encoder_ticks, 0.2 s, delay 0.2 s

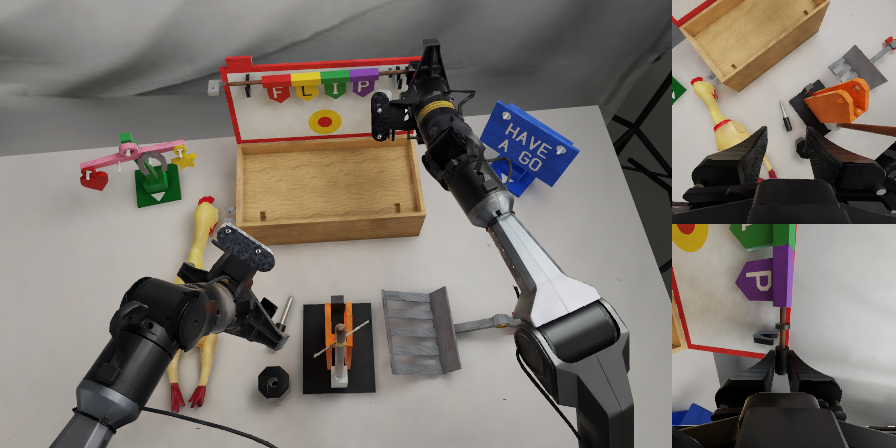R joints 18 132 -121 -46 23 -40, 649 -144 260, 93 3 -36, 36 1 93, 14. L joints -25 88 -71 -9 56 18, 313 123 208, 30 -28 -91, -66 -75 2, 46. Camera 94 30 899, 43 -4 -90, -9 -100 0
2251,3547,672,1522,2305,1591,14,1763,3045,1245,1942,2684,2254,46

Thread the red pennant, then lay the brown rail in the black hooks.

2245,3552,668,1524,2286,1601,0,1763,3045,1245,1942,2684,2254,46
